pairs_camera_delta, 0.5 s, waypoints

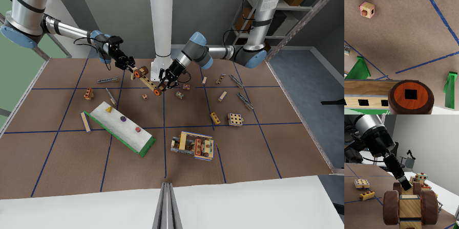R -248 -289 676, 74 67 2, -54 61 -58, 31. L -63 -164 639, -63 66 41, 73 68 4, 31. Camera 809, 5 -42 -91

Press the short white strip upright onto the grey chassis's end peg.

R: position x=+5 y=+4 z=+0 rotation rx=+0.0 ry=+0.1 rz=+0.0 grip=-31 | L: position x=+0 y=+0 z=+0 grip=-31
